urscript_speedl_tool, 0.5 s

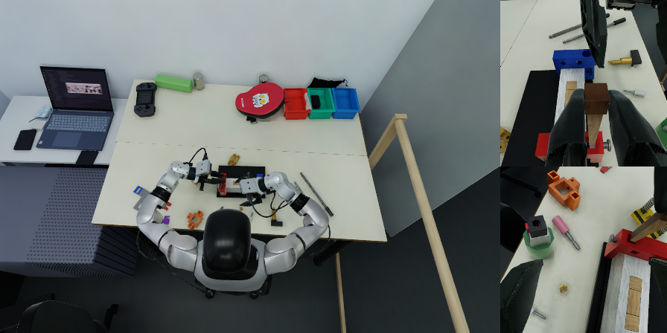R -16 974 412, -77 64 -3, -22 -22 95, 81. L -83 955 462, 93 37 0, -2 4 -100, 15. Camera 1126, 2 88 48, 100 -2 0

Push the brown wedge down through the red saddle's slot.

speedl(in_tool([0.000, 0.000, 0.000, 0.00, 0.00, 0.00]), a=5) # right
rq_move(0) # right
speedl(in_tool([0.000, -0.001, 0.000, 0.00, 0.00, 0.00]), a=5) # left
rq_move(255) # left
